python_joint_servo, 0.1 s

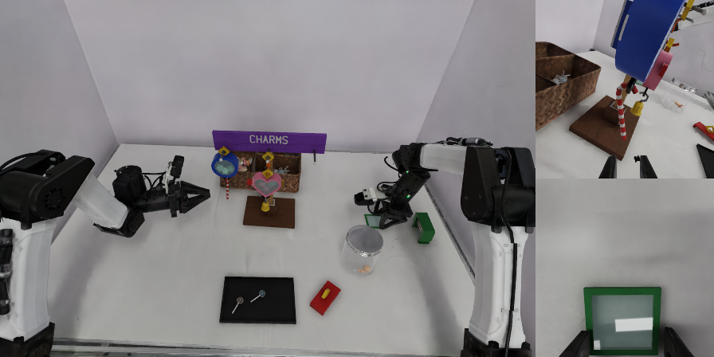R joints 1 130 98 -57 -15 -87, 428 -348 15, -1 26 -97, 100 -4 -2, 52. L joints -13 126 52 69 61 -16, 411 154 117, 27 -96 -4, -90 -27 34, 16. Camera -163 -11 691, 75 0 -67, 2 -100 2
right.servo_j([0.019, 2.276, 1.705, -1.003, -0.257, -1.513])
right.gripper.move(0.052)
left.servo_j([-0.224, 2.192, 0.914, 1.206, 1.070, -0.284])
left.gripper.move(0.016)

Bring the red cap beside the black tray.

right.servo_j([0.018, 2.225, 1.776, -1.112, -0.257, -1.513])
right.gripper.move(0.048)
